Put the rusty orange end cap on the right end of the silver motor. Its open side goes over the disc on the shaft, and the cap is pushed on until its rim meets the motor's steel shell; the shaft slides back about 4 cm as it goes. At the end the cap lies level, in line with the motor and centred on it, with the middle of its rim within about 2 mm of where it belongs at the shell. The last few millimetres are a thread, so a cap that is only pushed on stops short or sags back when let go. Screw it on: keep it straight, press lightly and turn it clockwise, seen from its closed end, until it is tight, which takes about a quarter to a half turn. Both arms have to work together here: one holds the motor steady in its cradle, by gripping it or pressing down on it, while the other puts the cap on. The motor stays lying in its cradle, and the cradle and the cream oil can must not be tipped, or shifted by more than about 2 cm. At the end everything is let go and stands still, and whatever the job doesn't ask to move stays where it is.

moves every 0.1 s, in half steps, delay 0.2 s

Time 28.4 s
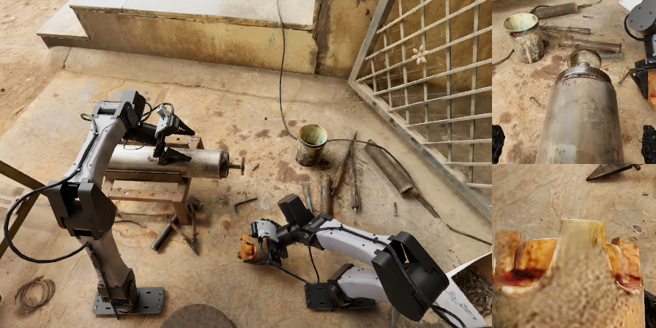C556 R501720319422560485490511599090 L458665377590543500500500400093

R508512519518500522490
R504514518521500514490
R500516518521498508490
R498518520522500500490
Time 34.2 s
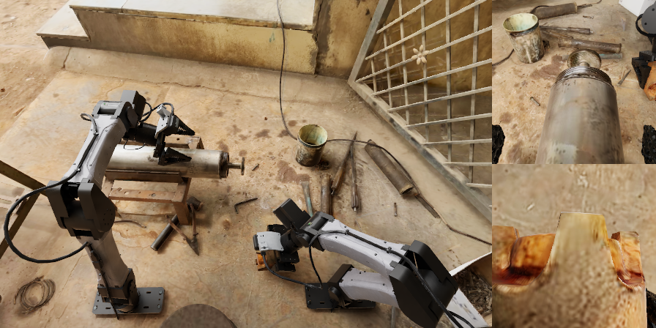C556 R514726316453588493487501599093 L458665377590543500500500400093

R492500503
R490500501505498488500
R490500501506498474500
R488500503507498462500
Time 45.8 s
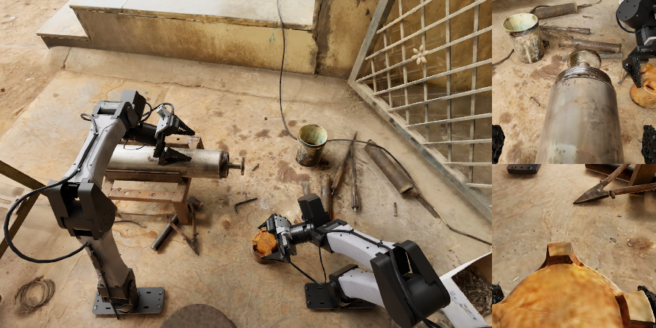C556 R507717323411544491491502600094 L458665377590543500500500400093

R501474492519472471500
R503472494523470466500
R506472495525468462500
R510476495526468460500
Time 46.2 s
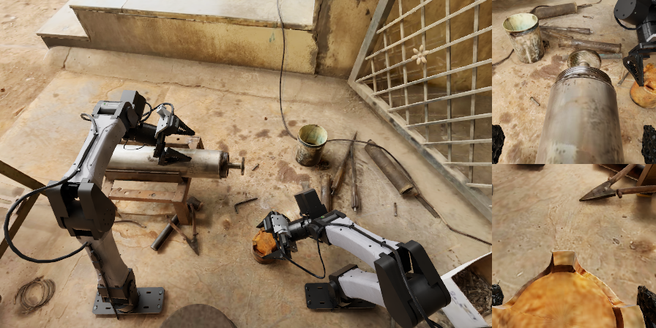C556 R506714323414550487485500599094 L458665377590543500500500400093

R510486497526470458500
R512498497524470456500
R517524483516470451500
R522534482512470449500
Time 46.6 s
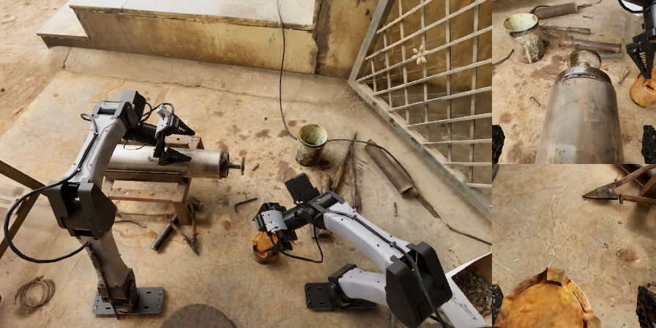C556 R505704325427567485468485593094 L458665377590543500500500400093

R521534486514470449500
R521530490514470451500
R519528492516470451500
R521528494516472451500
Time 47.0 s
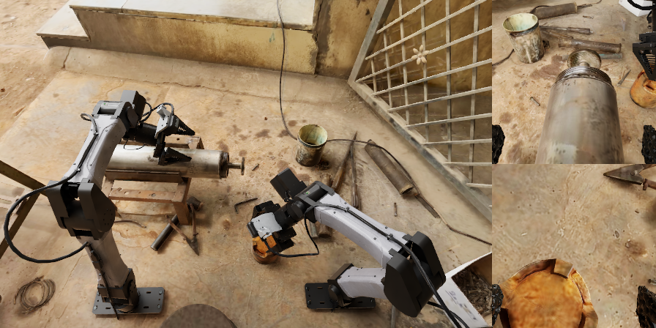C556 R506705324446582484451484586094 L458665377590543500500500400093

R521528494518472449500
R522528496518472449500
R522526496518470449500
R524526498519472447500
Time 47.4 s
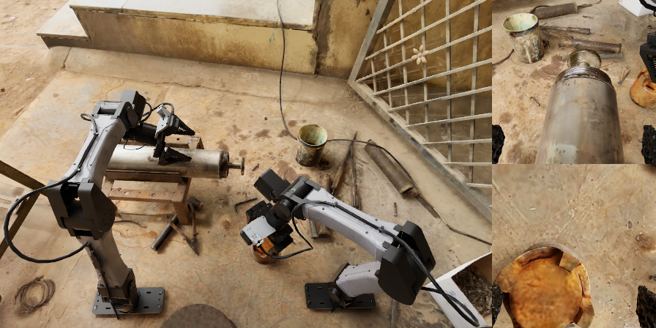C556 R506705323465593488436486576094 L458665377590543500500500400093

R524524498519472447500
R524524500521472448500
R524522500514480459500
R524522500507488470500
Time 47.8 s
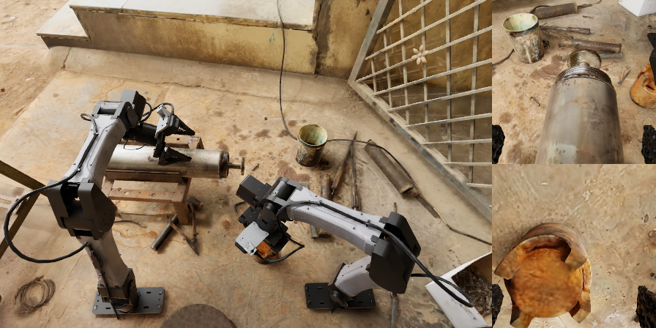C556 R506706323486599496424492565094 L458665377590543500500500400093

R524520500500494480500
R518520498497496484500
R512520497497496486500
R510520497497496488500
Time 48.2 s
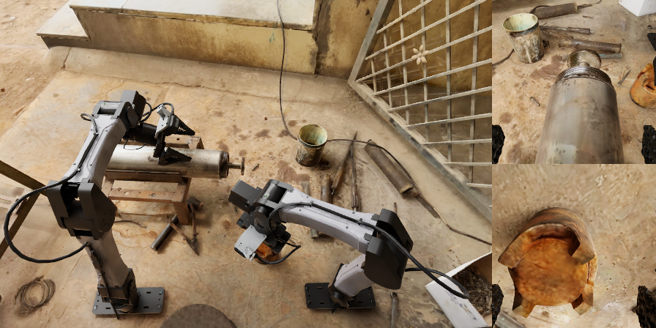C556 R507706324495600501420496560094 L458665377590543500500500400093

R510518495495496488500
R510520495495496488500
R510520495495496488500
R508520495495496488500
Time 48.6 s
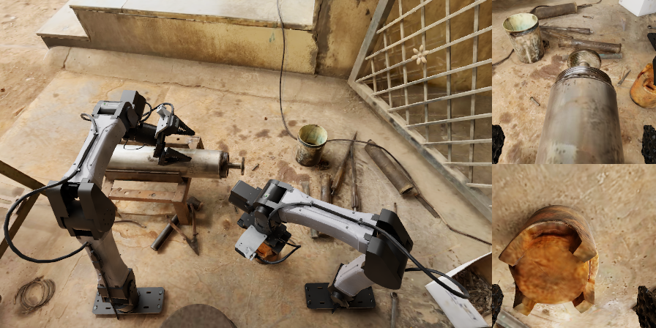C556 R508706324496600502420496560094 L458665377590543500500500400093

R508520495495496488500
R508520495495496488500
R508518495495496488500
R508518495495496488500
R508516495497498490500
R506512495497498494500
R506512495497498494500
R506512495497498494500
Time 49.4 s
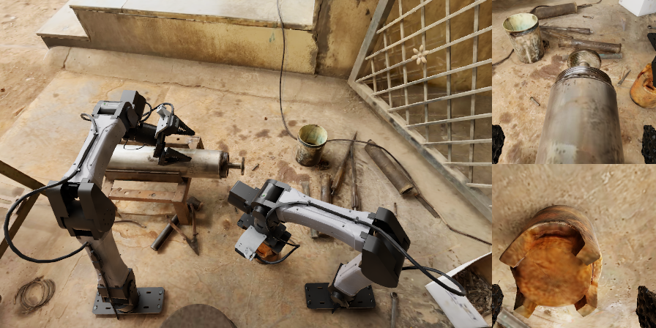C556 R508707324498600501420498560094 L458665377590543500500500400093

R506512495499498494500
R506510497499498494500
R506512495499498494500
R506512495497498494500
R506512495497498494500
R506510495497498494500
R506512497499498494500
R519520494499498494500
R527526490499498494500
R529530490497498494500
R523530494
R510526499
R506528501
R504528502
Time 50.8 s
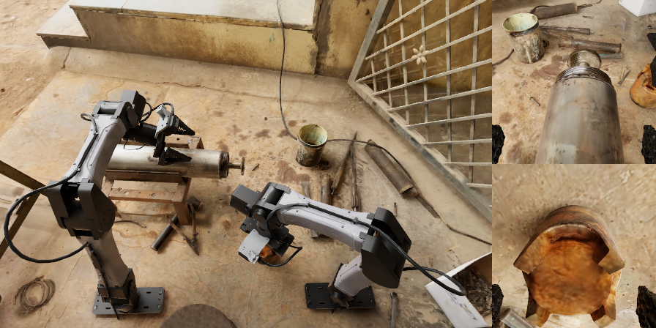C556 R511710322502600498419502559094 L458665377590543500500500400093

R504530502
R504530502
R504526502
R502520502
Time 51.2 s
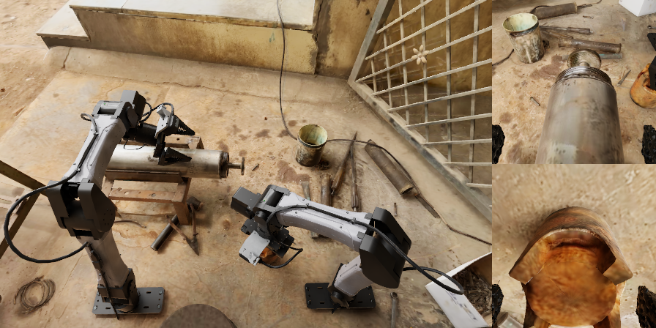C556 R511713322502600499419502559094 L458665377590543500500500400093

R502516502
R504516500
R506516501
R508516499
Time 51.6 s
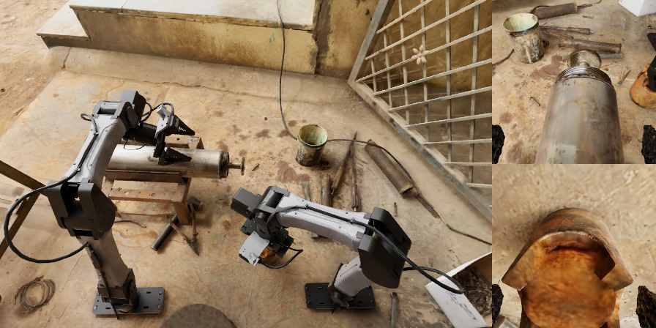C556 R511714322501600499419501558094 L458665377590543500500500400093

R506512501
R504508500
R504508500
R504508500
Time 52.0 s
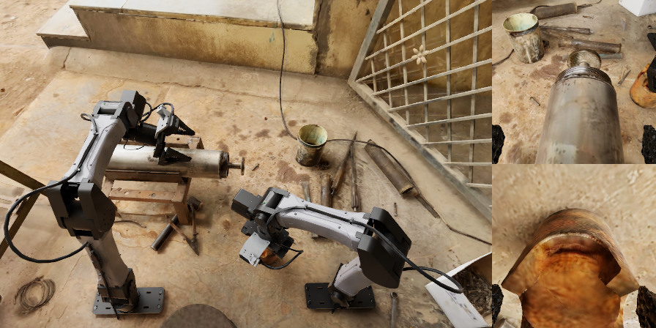C556 R511715322501600499419502558094 L458665377590543500500500400093

R504508500
R504508500
R504508500
R504506500
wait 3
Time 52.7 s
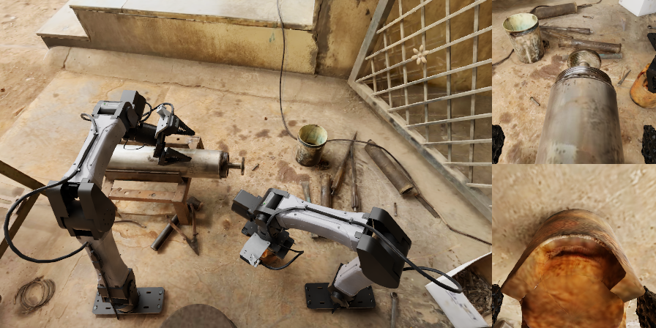C556 R512716322501600499419502558094 L458665377590543500500500400093

hold
R500504504
R499510506
R500522504
R500530502
R498532502
R498526502
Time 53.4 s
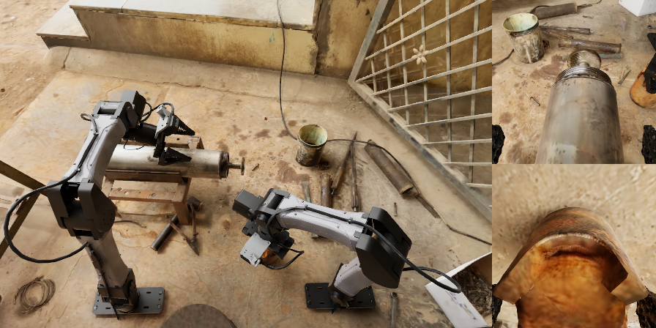C556 R512717322501600499419501559094 L458665377590543500500500400093

R498524502
R498526502
R498528502
R498530500
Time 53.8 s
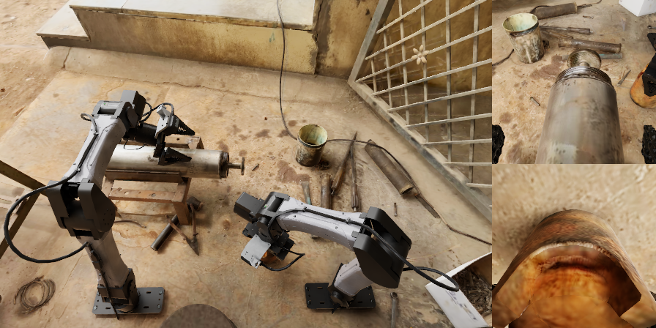C556 R512720322500600500419500558094 L458665377590543500500500400093

R498530500
R498524500
R498518500
R498516500
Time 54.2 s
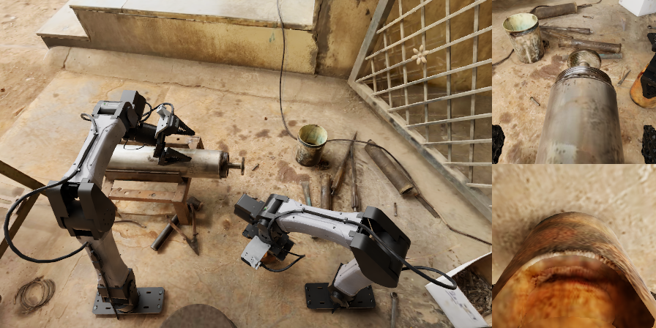C556 R512723323499600500419499558094 L458665377590543500500500400093

R500514498
R502514498499500494500
R502514498497500494500
R502514498497500494500
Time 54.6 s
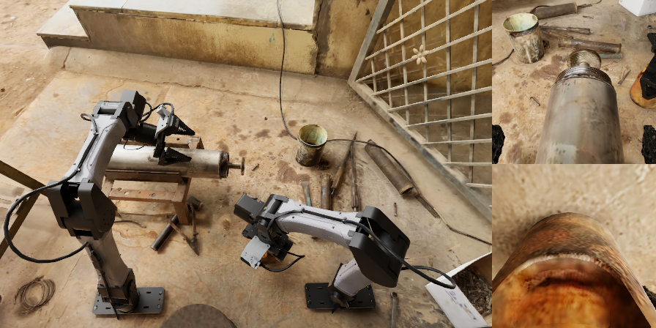C556 R511723323499600501419499558094 L458665377590543500500500400093

R502514496497500494500
R502514498
R502512498
R502512498
R502512498
R502512498
R502518498499500494500
R502520498501500494500
R500514498
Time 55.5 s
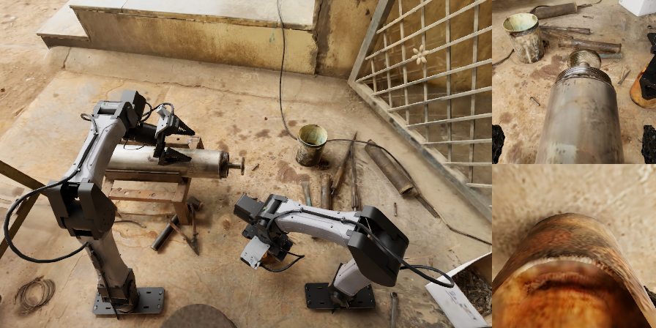C556 R511724323500600500419500558094 L458665377590543500500500400093

R500510500
R498506500500500498460
R498506498500500498460
R500506496500500498460
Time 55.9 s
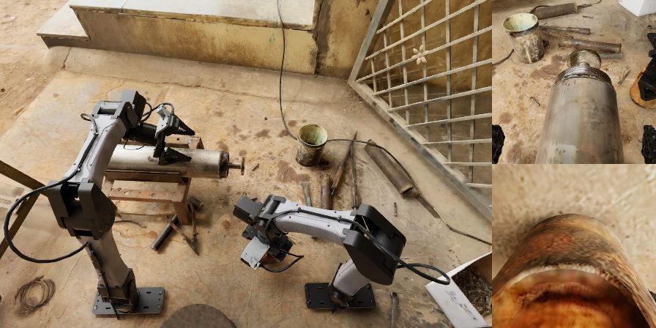C556 R512725323501600500419500558092 L458665377590543500500500400093

R500506496500500498460
R500506496500500498460
R494460501502500502490
R488414505503500508490
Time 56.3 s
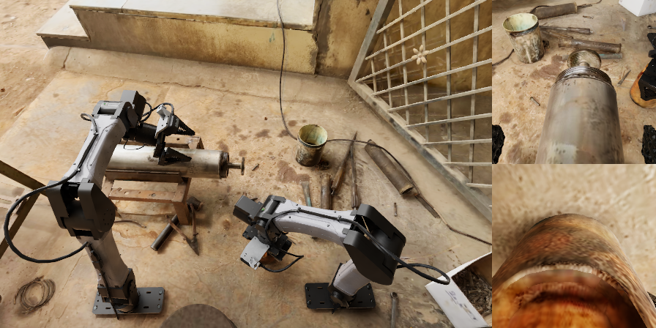C556 R512725323501600500419500558090 L458665377590543500500500400093

R485402511500506524490
R481394516501512540490
R476394522503514556490
R476394522504514565490
R474402518504510569490
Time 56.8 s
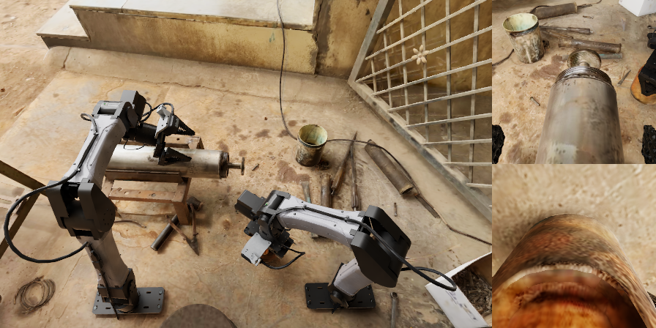C556 R512720325496600500421497562090 L458665377590543500500500400093

R469408515506506571490
R462406523512504575490
R451396532519502582490
R446386542529500587490
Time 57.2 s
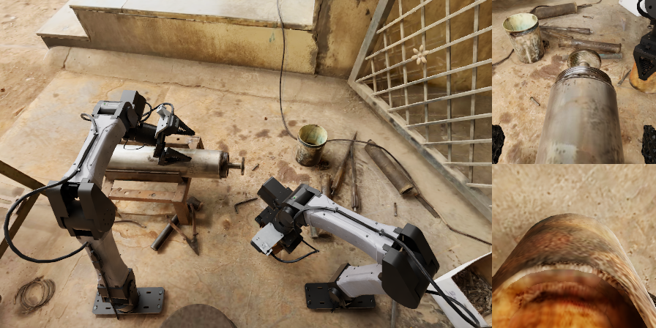C556 R516713327477597500431484570090 L458665377590543500500500400093

R442376547535498587490
R441370553543496588490
R441362557549492588490
R440372549546488574490
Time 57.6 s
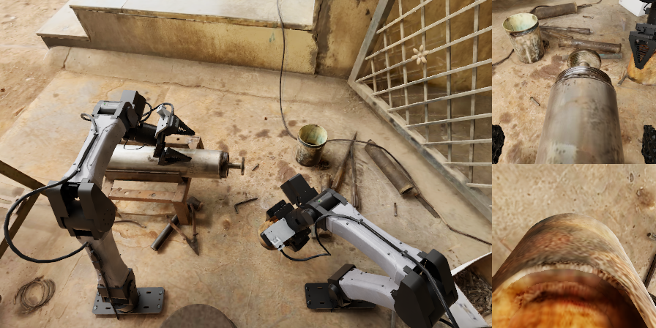C556 R519709330457590507443467575090 L458665377590543500500500400093

R441362551552484575490
R438368543549482564490
R439374537545482558490
R444362545555482563490
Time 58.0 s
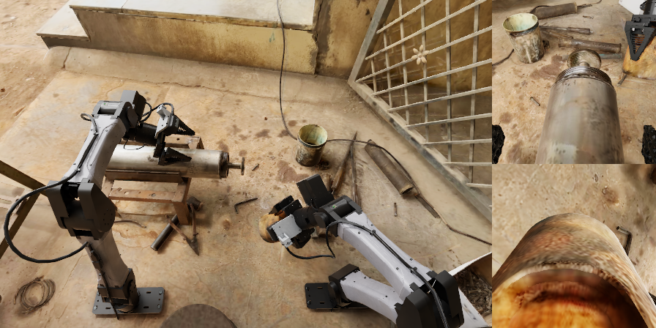C556 R519706333443581515453453575090 L458665377590543500500500400093

R444364541551482561490
R446366540549482556490
R443368533548480548490
R441370529546480548490
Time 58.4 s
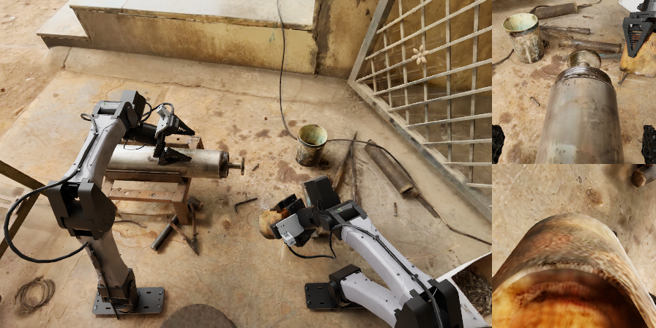C556 R520705335438576519458447574090 L458665377590543500500500400093

R448358542557480555490
R450360540557480555490
R451360538556480553490
R447362534552480549490
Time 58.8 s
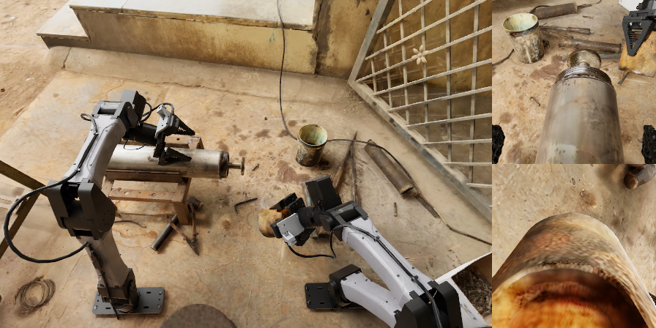C556 R519704336435573521460443572090 L458665377590543500500500400093

R445364527550478546490
R447366528548478544490
R455354538560478553490
R455354538560480553490
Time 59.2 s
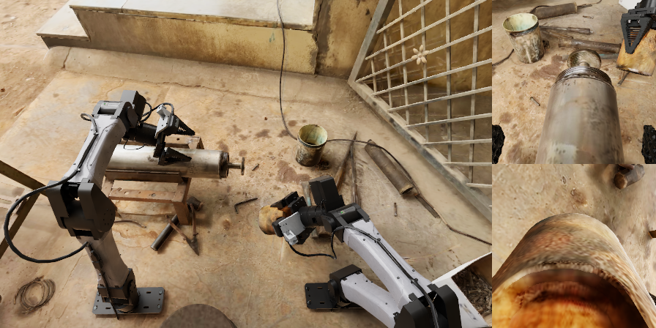C556 R519704337433570523462440570090 L458665377590543500500500400093

R455354536560480551490
R449354530556478545490
R450356526554476545490
R452358524553478543490
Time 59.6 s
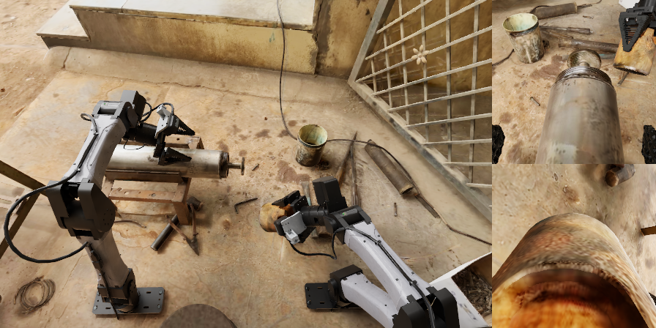C556 R520703339430567527465436569090 L458665377590543500500500400093

R452360524553478543490
R454360524553478541490
R454362524553478541490
R454362524551478540490
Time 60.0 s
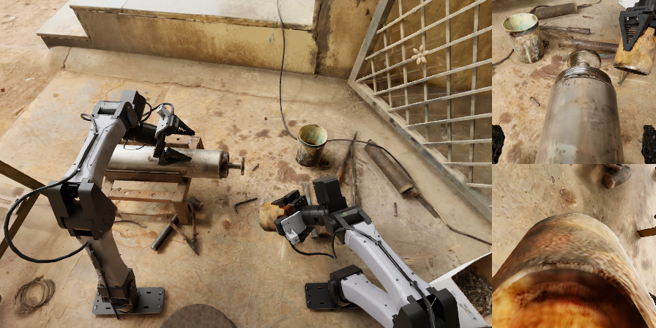C556 R519703339430566527465435568090 L458665377590543500500500400093

R454362524551478540490
R454362524551478540490
R454362524551478540490
R454362524551478540490
R500500500500500500490
R500500500500500500490
hold
R487476509509496509490
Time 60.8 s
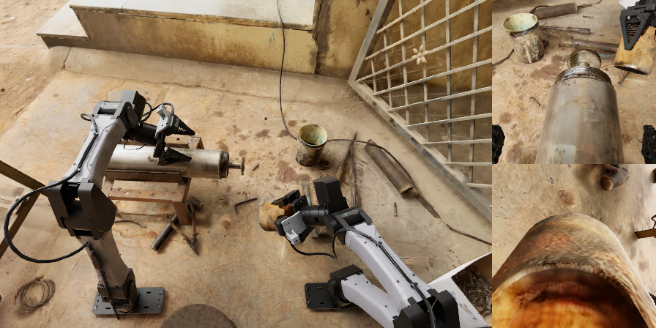C556 R519702339429565527465434567090 L458665377590543500500500400093

R474448522519492518490
R468438527524490522490
R466436527524490524490
R466436527524490524490
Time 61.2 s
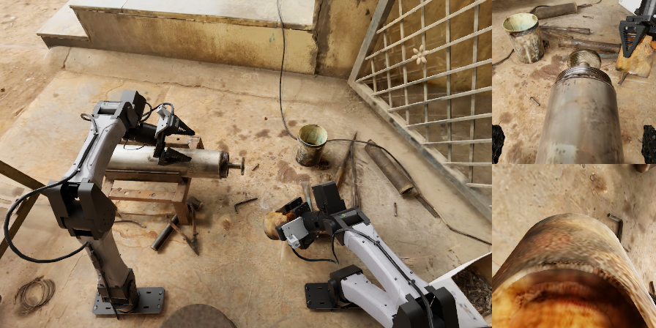C556 R524710336437574523462445575090 L458665377590543500500500400093

R466436527524490524490
R466436527524490524490
R466436527524490524490
R466438527522490524490
R466438527522490524490
R470442526522492522490
R472444524520492520490
R474446524521492518490
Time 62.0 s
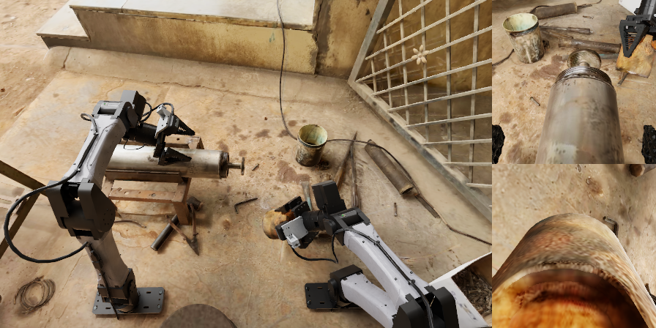C556 R523709336435573523463443574090 L458665377590543500500500400093

R474448522519492518490
R474448522519492518490
R474448524519494518490
R474448524519494518490
R474448524519492518490
R474448522519492518490
R474448522519492518490
R474448524519494518490
R474448524519494518490
R474448524519492518490
R474448524519492518490
R474448524519492518490
R474448524519494518490
R474448524519494518490
R476450522519494516490
R478452520517494515490
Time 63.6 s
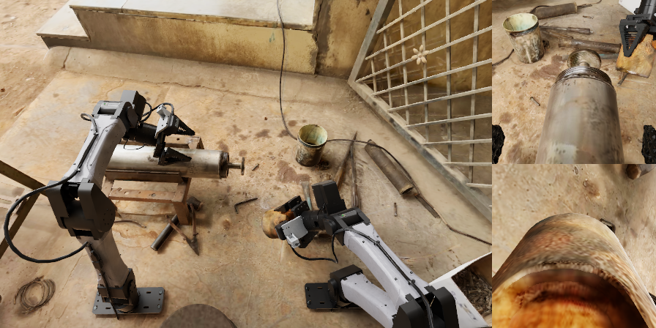C556 R522708336435572523463443573090 L458665377590543500500500400093

R480454518517494513490
R480456518517494513490
R480456520517496513490
R480456518515496513490
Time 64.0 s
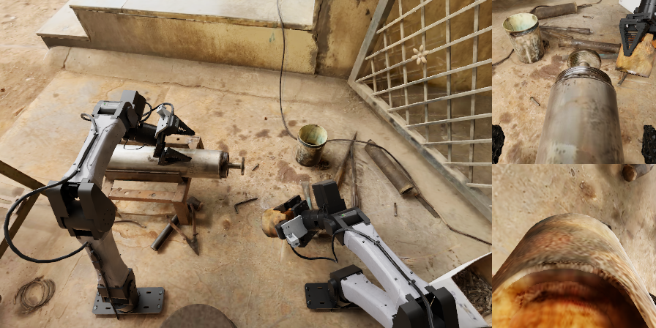C556 R522708337433571524463441572090 L458665377590543500500500400093

R482456519517496513490
R482456519515496513490
R480456518515494513490
R480456518515494513490
R480456518517494513490
R482458519515496513490
R482458519515496513490
R482458519515496513490
R482458519515496511490
R482458519515496511490
R485462517515496511490
R485466515513496511490
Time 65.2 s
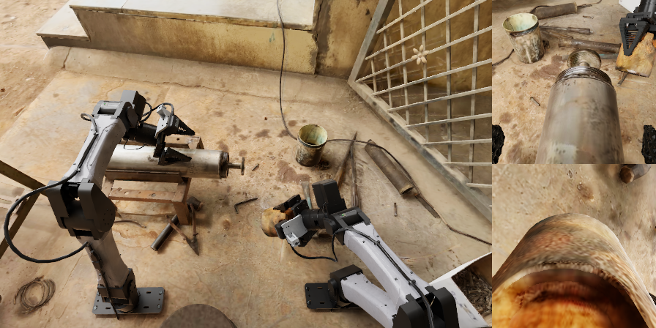C556 R521707337433570524464440572090 L458665377590543500500500400093

R487470513511496509490
R487472513511496509490
R489472513511496509490
R489472513511496509490
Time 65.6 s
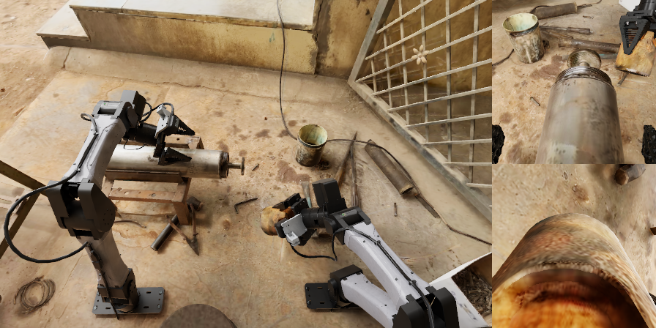C556 R521706337432569524464439571090 L458665377590543500500500400093

R489472513511498509490
R489472513511498509490
R489472513511498509490
R489472513511498507490
R489472513511498507490
R489472513511498509490
R489472513511498509490
R489472513511498507490
R489472511511498507490
R489472511511498507490
R489472513511498509490
R489472513511498509490
R489472513511498507490
R489472511511498507490
R489474511511498507490
R489472513511498507490
R489472513511498507490
R489472513511498509490
R489474513511498507490
R489474513511498507490
R489474511511498507490
R491472513511498507490
R489472513511498507490
R489474513511498507490
R488464523523498518490
R489454535534498529490
R488444543545494536490
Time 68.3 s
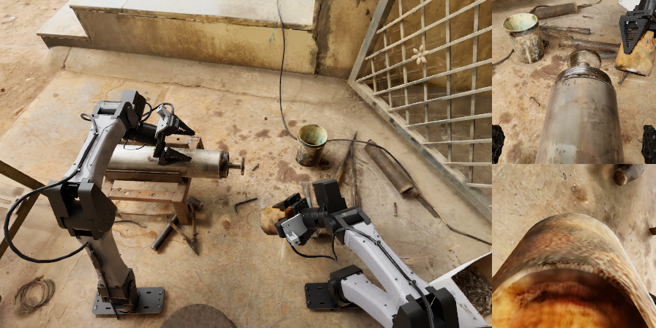C556 R521705338431569525464439570090 L458665377590543500500500400093

R486446545551492538490
R482448543553486537490
R480444542555482535490
R480436548559478533490
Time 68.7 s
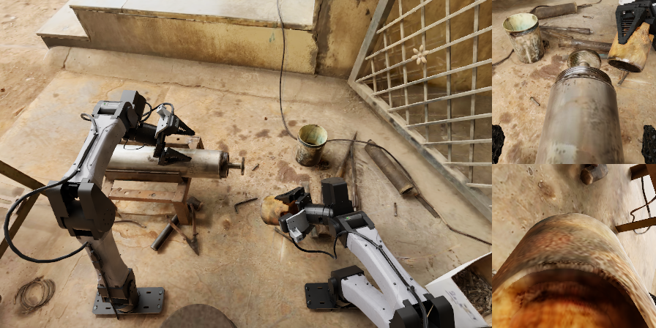C556 R521701344424555535474425561090 L458665377590543500500500400093

R477432552564476532490
R479436554564474528490
R480438550566472524490
R482438549566472522490
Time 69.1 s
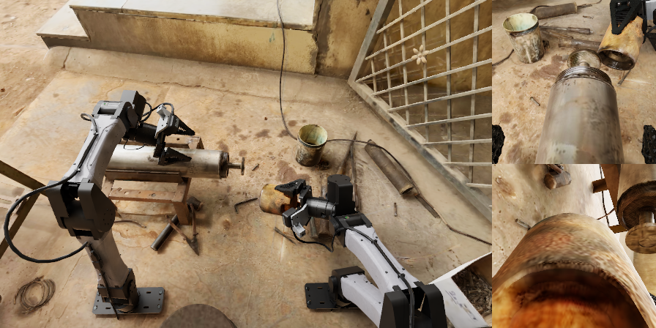C556 R519695351415536539483412543090 L458665377590543500500500400093

R482438549569472520490
R484436549571470518490
R484432551573470516490
R489432539561480511490
